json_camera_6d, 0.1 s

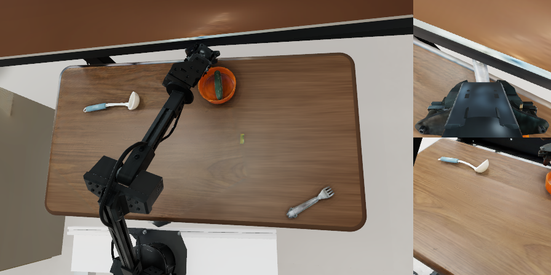R -17 -176 730, -1 -25 97, 90 -42 -10, 39. Camera 711, -19 -20 -96
{"arm": {"position": [-0.017, -0.176, 0.730], "rotation": [-0.434, -0.871, -0.230, 0.901, -0.422, -0.103], "gripper": 0.039}}

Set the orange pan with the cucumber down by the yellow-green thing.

{"arm": {"position": [-0.017, -0.178, 0.738], "rotation": [-0.434, -0.870, -0.233, 0.901, -0.421, -0.105], "gripper": 0.040}}
